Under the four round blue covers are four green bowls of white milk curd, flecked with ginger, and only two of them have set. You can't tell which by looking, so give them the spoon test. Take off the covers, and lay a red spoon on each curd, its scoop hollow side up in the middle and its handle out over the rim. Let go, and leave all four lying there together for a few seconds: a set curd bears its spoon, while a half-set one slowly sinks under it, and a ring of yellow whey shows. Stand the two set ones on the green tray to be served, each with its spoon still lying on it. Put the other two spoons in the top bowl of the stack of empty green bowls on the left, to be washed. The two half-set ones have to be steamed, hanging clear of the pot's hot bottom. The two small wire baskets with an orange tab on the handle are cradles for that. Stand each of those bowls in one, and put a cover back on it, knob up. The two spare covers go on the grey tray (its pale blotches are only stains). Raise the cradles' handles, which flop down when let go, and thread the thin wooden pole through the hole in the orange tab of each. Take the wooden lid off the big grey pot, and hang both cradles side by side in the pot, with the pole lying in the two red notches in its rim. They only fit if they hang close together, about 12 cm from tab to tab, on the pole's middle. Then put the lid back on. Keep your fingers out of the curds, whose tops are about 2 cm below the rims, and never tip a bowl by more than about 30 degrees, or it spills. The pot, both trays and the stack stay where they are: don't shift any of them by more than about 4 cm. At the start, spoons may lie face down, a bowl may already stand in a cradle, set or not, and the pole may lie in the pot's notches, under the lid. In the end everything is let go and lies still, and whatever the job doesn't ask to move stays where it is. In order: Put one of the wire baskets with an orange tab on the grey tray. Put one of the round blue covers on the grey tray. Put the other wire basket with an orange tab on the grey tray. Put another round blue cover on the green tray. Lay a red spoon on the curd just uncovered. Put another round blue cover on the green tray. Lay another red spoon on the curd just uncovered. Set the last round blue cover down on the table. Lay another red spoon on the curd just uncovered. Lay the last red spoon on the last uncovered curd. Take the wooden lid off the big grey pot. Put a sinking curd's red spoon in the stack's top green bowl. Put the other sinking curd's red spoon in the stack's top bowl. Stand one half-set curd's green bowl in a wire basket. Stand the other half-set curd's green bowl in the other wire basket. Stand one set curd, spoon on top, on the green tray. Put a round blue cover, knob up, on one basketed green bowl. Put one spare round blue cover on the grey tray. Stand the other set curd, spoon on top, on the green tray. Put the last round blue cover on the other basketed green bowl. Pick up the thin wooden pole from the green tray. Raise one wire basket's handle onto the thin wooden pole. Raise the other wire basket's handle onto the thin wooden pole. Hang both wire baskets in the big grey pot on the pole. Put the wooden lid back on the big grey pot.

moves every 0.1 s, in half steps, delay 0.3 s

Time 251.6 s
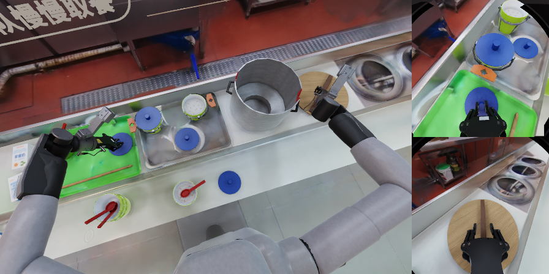C570 R641697376547559566582499443040e629631258 L404706316529591531573500432019e398623218

L499484498
L498478500
L498478500
L498486500
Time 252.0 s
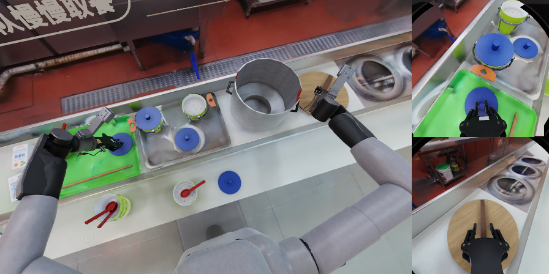C570 R641697376547559566582499443040e629631258 L404705316529590531573500432019e398623218

L498494500
hold
hold
hold
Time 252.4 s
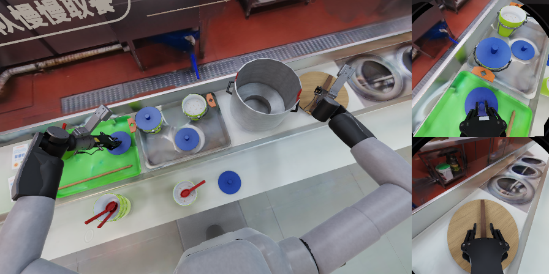C570 R641697376547559566582499443040e629631258 L404701316529590531573500432019e398621217

L522484485494506499490e500490494
L570448450488520499490e497470479
L604416425484530500490e497456464
L589422434489526501490e498462467
L542458471498512501490e499482481
L508490494
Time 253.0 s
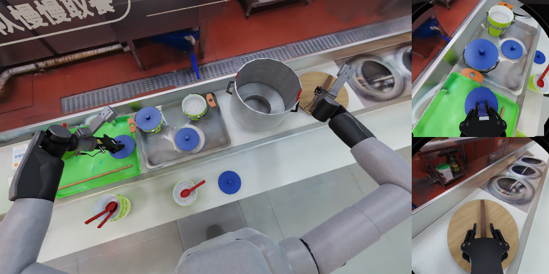C570 R641697376547559566582499443040e629631258 L412696309532592522567494426019e398619215

hold
hold
hold
hold
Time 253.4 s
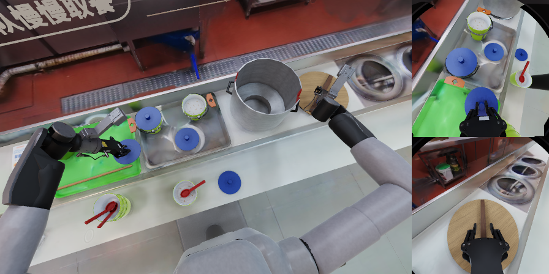C570 R641697376547559566582499443040e629631258 L420688303532593516561493421019e398615212

L560528515504522501490e508508527
L680574531515560498490e523528572
L730588519517570492490e530538584
L644554495506540491490e519526548
L536516495501510496490
hold
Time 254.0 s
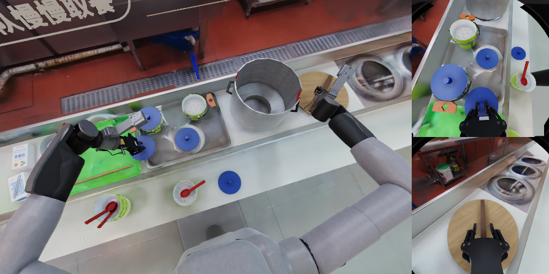C570 R641697376547559566582499443040e629631258 L440696308537592515540499408019e400617218

hold
hold
hold
L500512502
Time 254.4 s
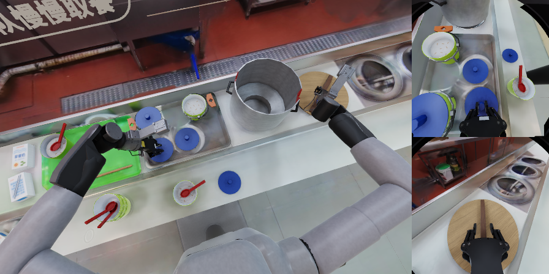C570 R641697376547559566582499443040e629631258 L452701307541590512530500404019e402620223

L500522502
L500522500
L500520498
L500520500
L500514498500500502518
L500506498500500502518
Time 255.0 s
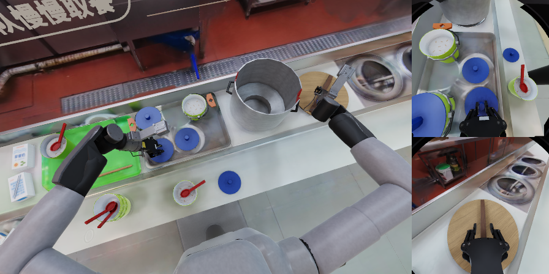C570 R641697376547559566582499443040e629631258 L451704307541590513530500405019e402621224

L502502499500500500516
hold
hold
hold
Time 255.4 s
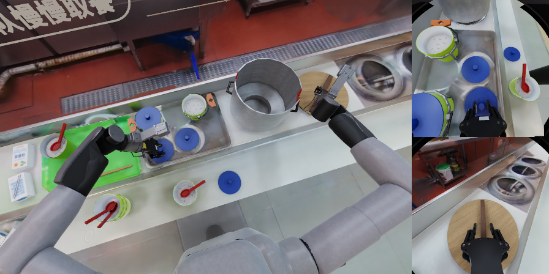C570 R641697376547559566582499443040e629631258 L451706307541590513530500405034e402622224

hold
L498488500
L492478498
L490468498
L492474498
L492474500
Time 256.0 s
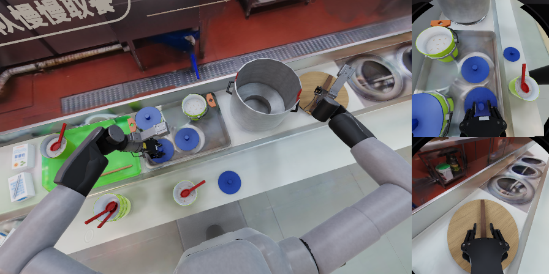C570 R641697376547559566582499443040e629631258 L451705307541590512530499405036e402622224

L490472498
L488468499
L492476500
L496488501
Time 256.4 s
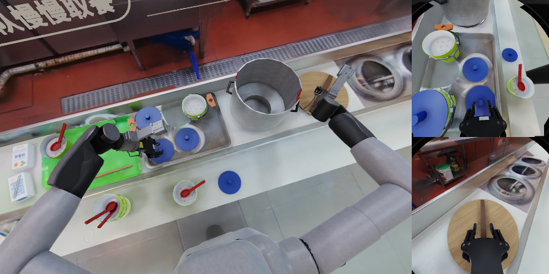C570 R641697376547559566582499443040e629631258 L450700306541590512530499405036e401620222

L498496500
hold
hold
hold
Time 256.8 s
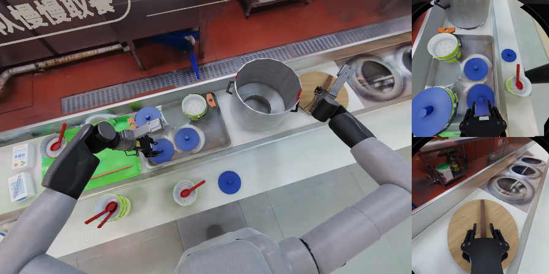C570 R641697376547559566582499443040e629631258 L448697306541590513530500405036e400619220

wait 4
L509496480500508500500e493502488
L525490434504528499500e476510457
L538482398511542497500e464518429
L533484411509534496500e471516435
L517490457504514499500e487508468
L504496491
hold
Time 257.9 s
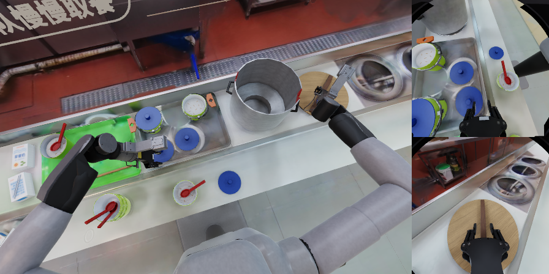C570 R641697376547559566582499443040e629631258 L453695293543590508511504401036e397620213

hold
hold
L503512486502508500500e496506493
L514542446506524501500e488520474
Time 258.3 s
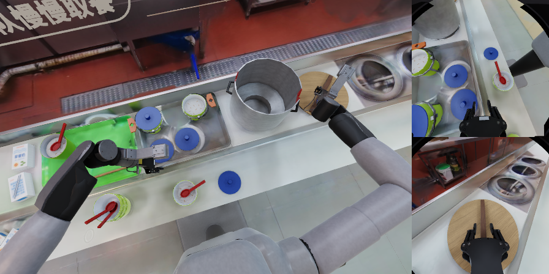C570 R641697376547559566582499443040e629631258 L454694289543590507507505400036e395622209

L530574390508544502500e480534449
L549586347508558500500e478542433
L563572334509562496500e483542428
L563550351510554492500e488534433
L546526398506534493500e493522453
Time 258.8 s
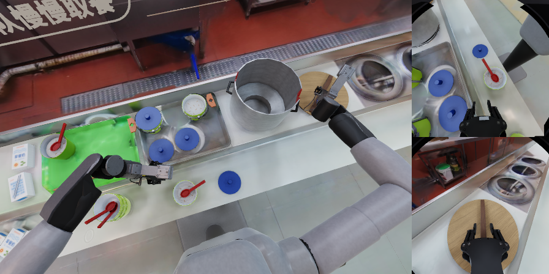C570 R641697376547559566582499443040e629631258 L457703276542591503484511402036e393625203

L522510452501514496500e499510481
L507502487
hold
hold
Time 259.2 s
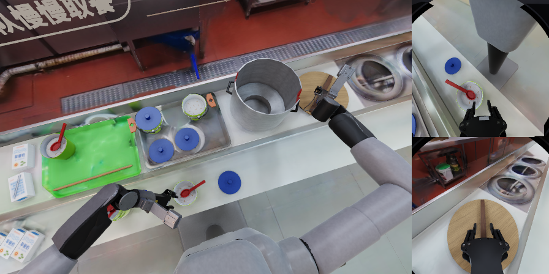C570 R641697376547559566582499443040e629631258 L467712253544590495455518413036e391631192

hold
L506512500498500500492
L513522499498500500492
L513528497498500500495
L509522496
L505520497
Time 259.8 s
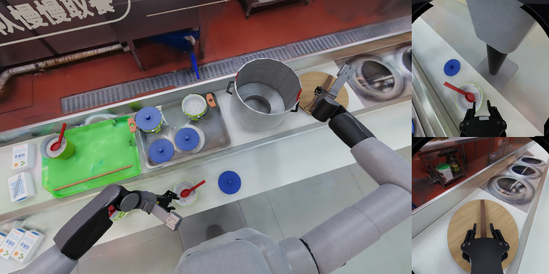C570 R641697376547559566582499443040e629631258 L468713252545589495454518413032e391631192

L507522498
L507522498
L507520496
L504514499
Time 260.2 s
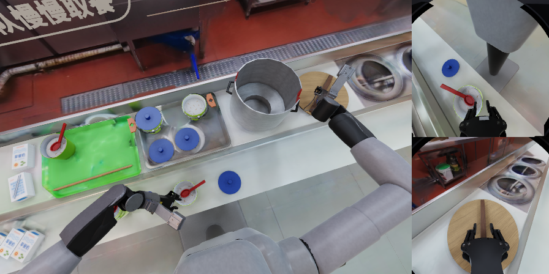C570 R641697376547559566582499443040e629631258 L470717252545589495454518413029e391632195

L502512499
L502514499
L505516497
L505514497
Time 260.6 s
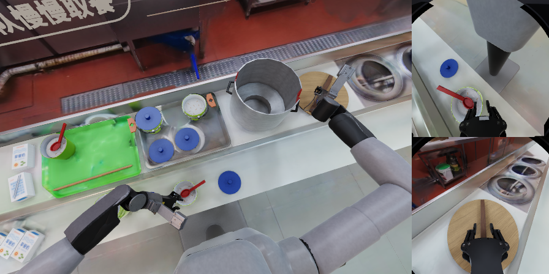C570 R641697376547559566582499443040e629631258 L471720252545589495454518413029e391633197

L502508499500500500472
L500504500500500500471
L500504500500500500483
L500502498
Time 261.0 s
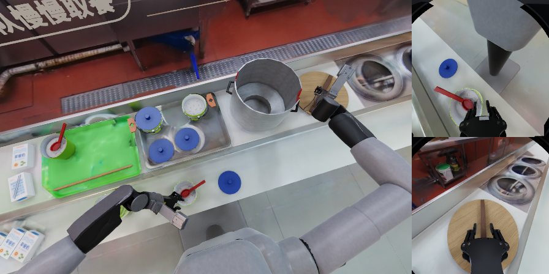C570 R641697376547559566582499443040e629631258 L472722251545589495454518413024e391633198

hold
hold
L500492498
L500480498
